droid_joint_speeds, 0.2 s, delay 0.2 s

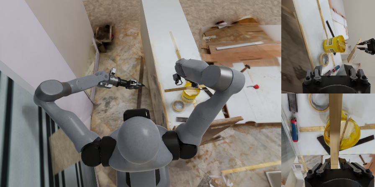R joints -91 -69 33 107 43 -28 -56, 418 -443 237, 2 -53 -85, 100 4 0, 22. L joints 125 53 -68 -96 -155 35 26, 452 -50 236, -5 -89 -45, -19 -43 88, 59. Camera -124 -4 1242, 46 -3 -89, -9 -100 -2

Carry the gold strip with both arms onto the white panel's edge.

[0.00, 0.00, 0.00, 0.00, 0.00, 0.00, 0.00, 1.00, 0.39, 0.22, -0.18, 0.18, -0.01, 0.00, 0.34, 0.50]
